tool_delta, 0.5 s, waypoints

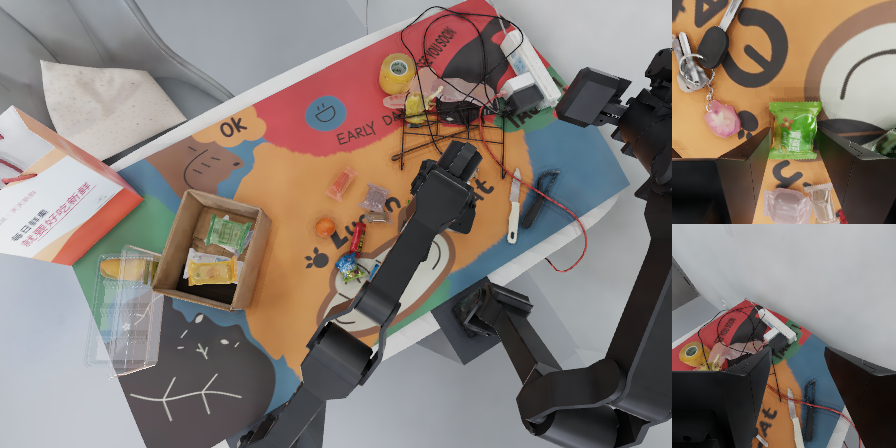R 395 444 275, 29 61 74, 93 0 -37, 49. L 174 729 186, 12 98 14, -31 17 -94, 40. Camera 751, 0 98 22, 100 0 0

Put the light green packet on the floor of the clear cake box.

R500501500500500500501 L500500502500498500490
